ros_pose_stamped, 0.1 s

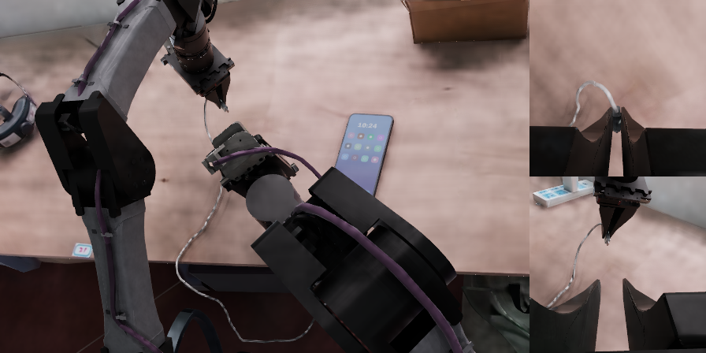R 357 154 130, 77 63 8, 62 -77 12, 21. L 480 262 88, 13 37 -92, 78 -61 -13, 7. Camera 1 -191 716, 42 42 -81, 19 -91 -37
right_pose: {position: {x: 0.3569, y: 0.1542, z: 0.1296}, orientation: {x: -0.623, y: -0.267, z: -0.705, w: 0.207}}
right_gripper: {position: 0.0205}
left_pose: {position: {x: 0.4801, y: 0.2619, z: 0.0878}, orientation: {x: -0.886, y: -0.420, z: -0.139, w: 0.141}}
left_gripper: {position: 0.0070}

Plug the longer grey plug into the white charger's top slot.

right_pose: {position: {x: 0.3796, y: 0.1663, z: 0.1404}, orientation: {x: -0.599, y: -0.263, z: -0.725, w: 0.214}}
right_gripper: {position: 0.0198}
left_pose: {position: {x: 0.4451, y: 0.2213, z: 0.1397}, orientation: {x: -0.933, y: -0.346, z: -0.102, w: -0.005}}
left_gripper: {position: 0.0000}
